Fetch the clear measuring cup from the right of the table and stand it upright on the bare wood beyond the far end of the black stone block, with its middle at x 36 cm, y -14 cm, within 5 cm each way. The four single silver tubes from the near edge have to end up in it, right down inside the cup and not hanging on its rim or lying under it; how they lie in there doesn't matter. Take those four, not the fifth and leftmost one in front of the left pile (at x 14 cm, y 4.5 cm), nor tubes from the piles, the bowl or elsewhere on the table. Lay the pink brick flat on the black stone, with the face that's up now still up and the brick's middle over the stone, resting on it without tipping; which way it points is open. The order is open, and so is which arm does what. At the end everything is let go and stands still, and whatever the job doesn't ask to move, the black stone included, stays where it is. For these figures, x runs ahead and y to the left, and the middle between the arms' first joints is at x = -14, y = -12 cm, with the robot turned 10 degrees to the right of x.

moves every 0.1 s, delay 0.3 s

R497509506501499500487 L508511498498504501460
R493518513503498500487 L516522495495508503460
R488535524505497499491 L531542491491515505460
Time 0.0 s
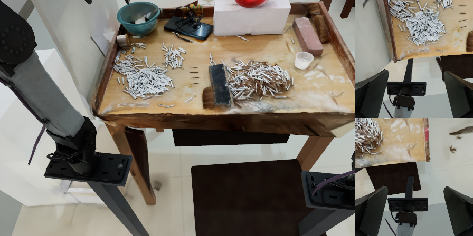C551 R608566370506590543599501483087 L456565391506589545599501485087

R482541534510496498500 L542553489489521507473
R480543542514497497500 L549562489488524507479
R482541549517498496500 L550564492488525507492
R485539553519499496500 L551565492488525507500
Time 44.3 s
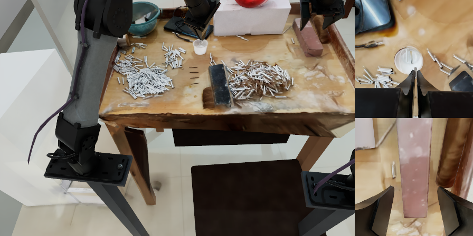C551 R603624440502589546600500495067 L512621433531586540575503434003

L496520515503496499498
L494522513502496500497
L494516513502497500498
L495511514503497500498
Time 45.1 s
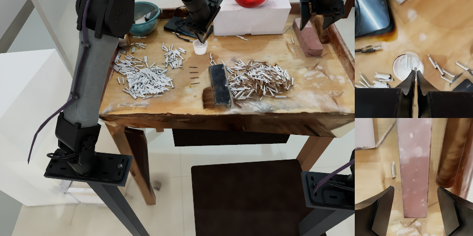C551 R603624440502589546600500495067 L513625435532585542576503435003

L494505511502497500498
L496504508
L499502503
hold
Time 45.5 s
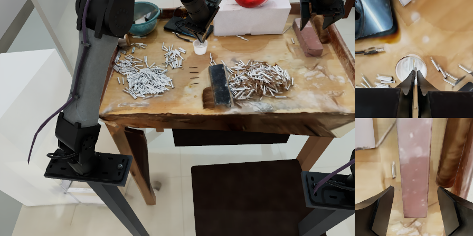C551 R603624440502589546600500495067 L512626437531584543577504436003

L502500499
L501501498
L501501498
L501501498
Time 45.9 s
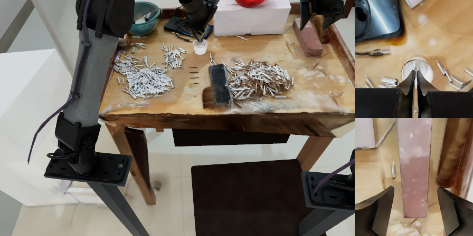C551 R603624440502589546600500495067 L511627438531584545578505438003

L501500498
L501500498
hold
L500500499500500500514
L500500499500500500512
L500500500500500500510
hold
L501498501
L501498500
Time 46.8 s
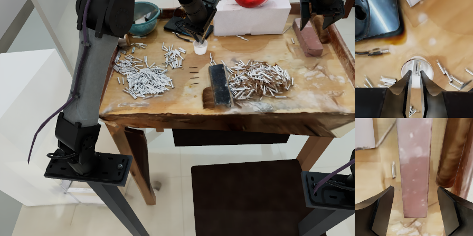C551 R603624440502589546600500495067 L511627438530584544578504438013

L501487501
L500476501
L493467490498506503500
L486460480496511507500
L471469456492520513500
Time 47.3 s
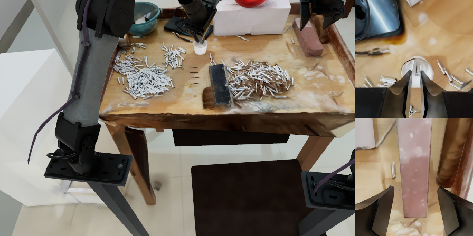C551 R603624440502589546600500495067 L511627438530584544578504438013

L459473437490527516500
L451476424489532518500
L448483418487535518500
L450491417486536518500
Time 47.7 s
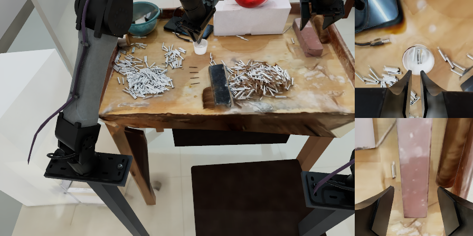C551 R603624440502589546600500495067 L506624433526589538572508431013

L451496415484537519500
L450497415483537519500
L449496416483537519500
L455504430487530515500
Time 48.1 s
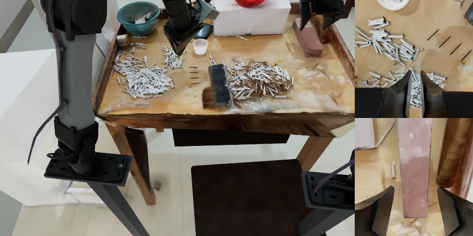C551 R603624440502589546600500495067 L491622412516596522549511413013

L463513444490523511500
L476516466493515507500
L487515483497509504500
L497504496500506500500
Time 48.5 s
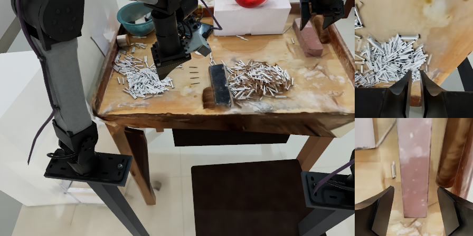C551 R603624440502589546600500495067 L477627386503600502517502401013

L499499498501505499500
L498497497500504500500
L497496495499504501500
L496495494498504501500
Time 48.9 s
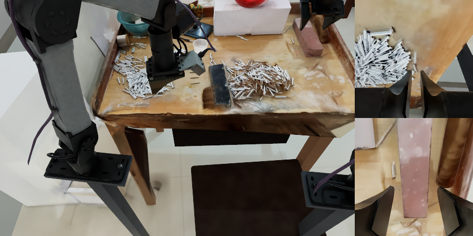C551 R603624440502589546600500495067 L475631383500600500512500401013

L496495494498504501500
L496495494498503501500
L496495493
L496495493
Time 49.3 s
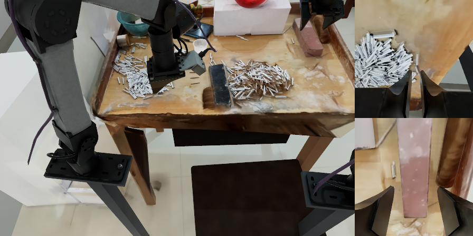C551 R603624440502589546600500495067 L475631384501600501511501401013

L496496494
L497497495
L498499497
L499500498
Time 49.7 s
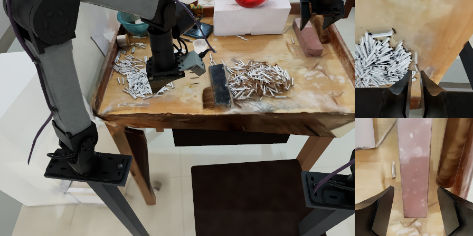C551 R603624440502589546600500495067 L474630383500600500508500400013

hold
hold
hold
L508503500
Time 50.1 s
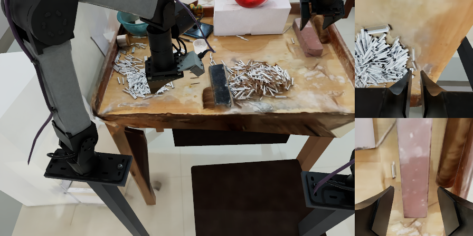C551 R603624440502589546600500495067 L474630382500600499508499400013

L516506500501501500500
L520508500
L522510502
L517509506
L515506509501497499500
L513506511502497498500
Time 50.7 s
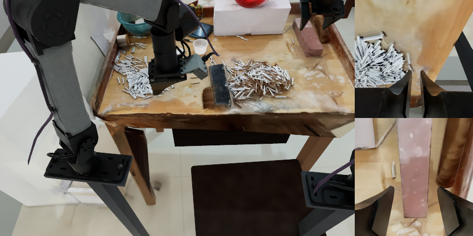C551 R603624440502589546600500495067 L477631379499600498504498400013

L512509511502497498500
L511512510502498498500
L511513510502498498500
L511512510502498498500
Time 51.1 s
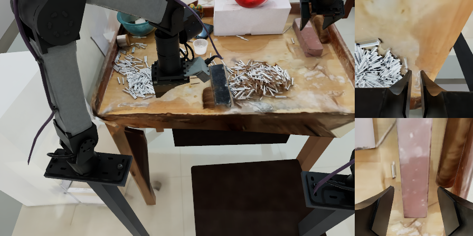C551 R603624441502589546600500495067 L477632379498600497505497400013

L510511509502498498500
L509510508502498498500
L508509508502498498500
L508509507
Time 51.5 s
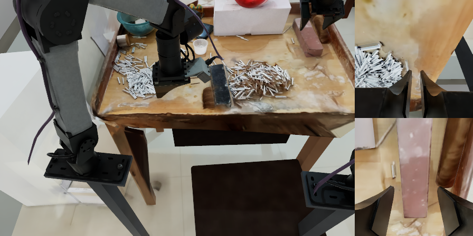C551 R603624441502589546600500495067 L478633380498600498505498400013

L507509507
L506508506
L505505504
L504501503
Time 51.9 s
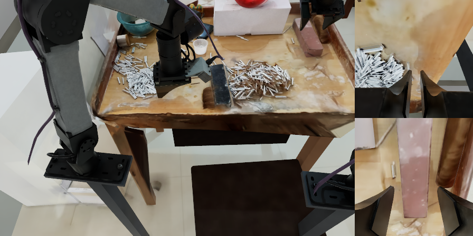C551 R603624441502589546600500495067 L479634381499600499505499400013

L502499502
hold
hold
hold
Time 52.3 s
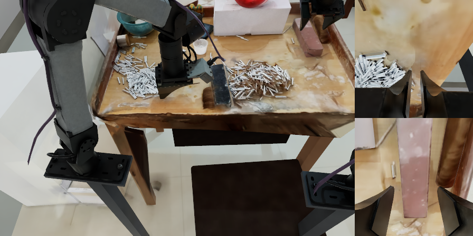C551 R603624441502589546600500495067 L480636382500600499506499400013

L501499502
L500499503
L500499504
L501499505
R500504503 L501498505
R500508506 L501498504
R499514509 L501498503
R499520511 L501498503
R500522510 L501500503
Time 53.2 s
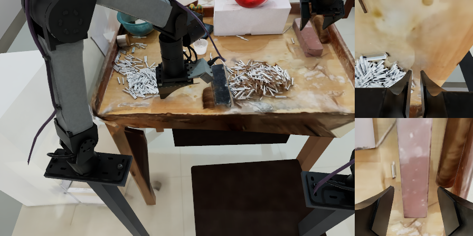C551 R603625441502589546600500495067 L480636382500600499506499400013

R500522510 L500503503
R500517509 L499505502
R499517506 L500506502
R499515503 L499504501
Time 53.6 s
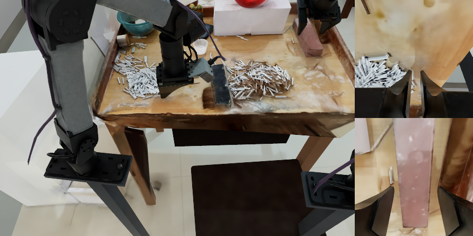C551 R603630442502590544600500495067 L480636382500600499506499400013

R498514501 L498503501
R498510501 L498503500
R498509500 L498503500
R498510499 L498503500
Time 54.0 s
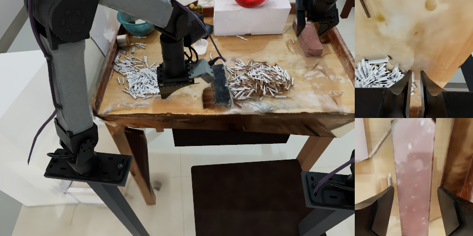C551 R603632444502589546600500495067 L481637382500600499506499400013

R498510499 L498502500
R498509499 L497502499
R498506499 L497502499
R498503500 L497502498
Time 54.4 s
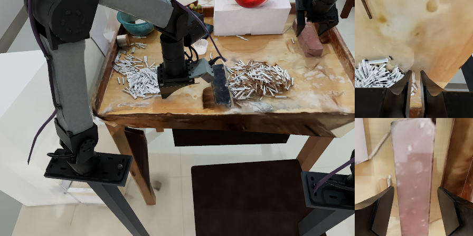C551 R603633444502588547600500495067 L481637383500600500506500400013

L497502498
L497501499
L498500499
L498501499
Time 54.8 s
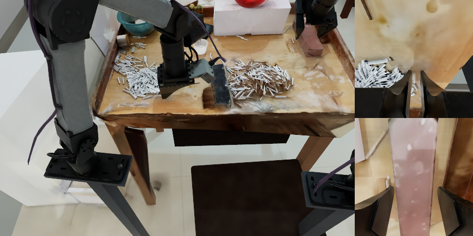C551 R603635444502589546600500495067 L481637383500600500506500400013

L498501499
L498501499
L498500499
L498501499
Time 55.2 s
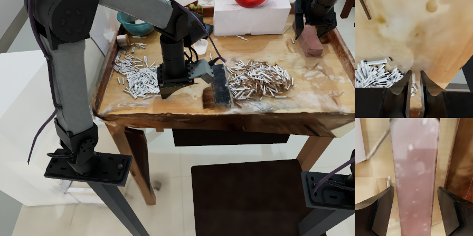C551 R602635444502589546600500495067 L481637383500600500506500400013

R501498501 L498500499
R501498501 L498500499
R501498501 L498501499
R501498501 L498501499
L498500499
L498501499
L498501499
L498501499
L498500499
L498499498
L498497498
L497497498
L496497497
L495497497
L494497497
L494498497
L494498497
L494499497
L495500497
L495500497
L495500497
L495500497
L495500497
L495500497
L495500497
L495500497
L495500497
R500500499499500500460 L495500497499499501486
R500500499499500500460 L495500497499499501486
R499500499499500500460 L495500498499499501493
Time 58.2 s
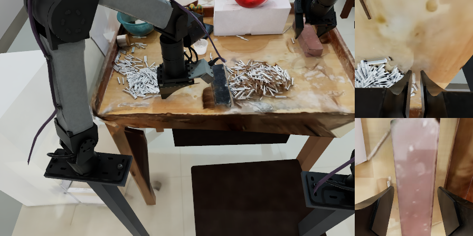C551 R602635444502589546600500495067 L481637383500600500506500400013

R500501499499500500460 L495500499
R500501499500500500460 L496500499
R500501499500500500460 L496500499
L496500499
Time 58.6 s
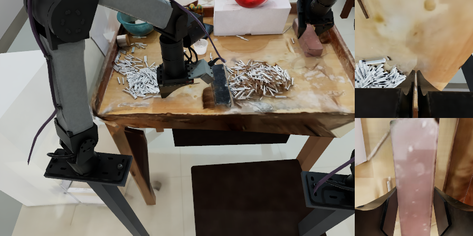C551 R603635444502589546600500495050 L481637382500600499506499400003

L496500499
L496500499
L496500499
L496500499
L496500499
L496500498
L496500498
L497486496
L499472494
R500488499 L498464495
R500475499 L500457497
R500475499 L503462499
R500476500 L501471498
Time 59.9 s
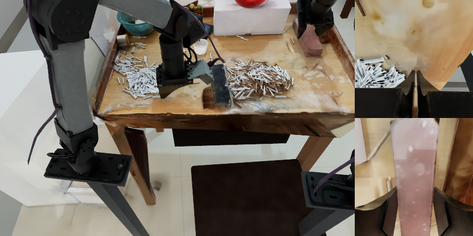C551 R603635444502589546600500495050 L479636381498600497506497400003

R500478505 L500480496
R501479508504500499490 L500483497
R502466501505500499490 L506472506
R502454493505500499490 L512461514502499498498
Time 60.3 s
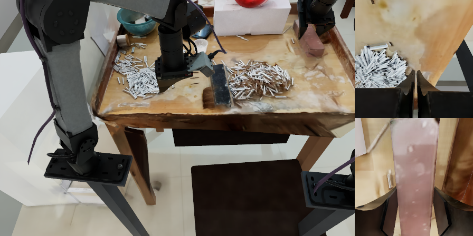C551 R602634442502591542600501495050 L480630382499600498506498400003

R503441475506500499490 L525462535506490491498
R502427457506499499490 L530474548508481487498
R486427448508499499490 L531489557508474484498
R474433454511499498490 L536498560508471481498
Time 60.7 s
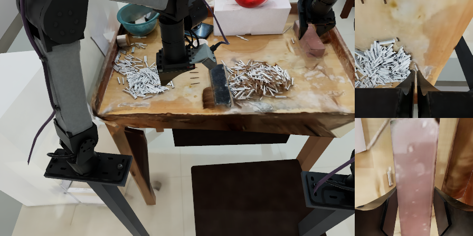C551 R602633439501592540600501495050 L483623385502600501506501400003

R454451465512498498490 L545499565511470476498
R437467479512498499490 L553496570513469473498
R426476487512498499490 L558493574515469471498
R425477489512500500490 L560492577516468470498
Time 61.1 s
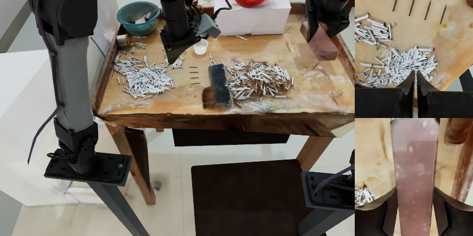C551 R597620417502593536600500495050 L490619404513598514533509406003

R431474488513503500490 L556492571515471472498
R435470488513505500490 L552490566515473473498
R436470487513505501490 L542489555513478478498
R434472486513505501490 L534488546511482482498
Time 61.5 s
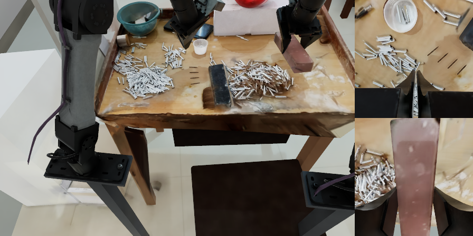C551 R571622407499594535600499504050 L502620424526591533561511422003

R434475483512505502490 L524488535509488487498
R434477482511506502490 L517490526508492490498
R440482483510506502490 L512495520507494493498
R445488486509506502490 L510500517506496494498
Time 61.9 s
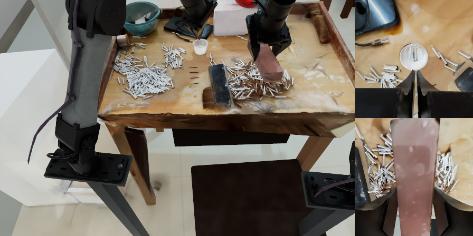C551 R551621400500593537600498506050 L510620434532585543573506432003

R458494492508506502490 L509507516506496495498
R467499497507507501490 L508514514505497496498
R478501503507506501490 L507518512504497497498
R482498507507506501490 L506518511503497497498
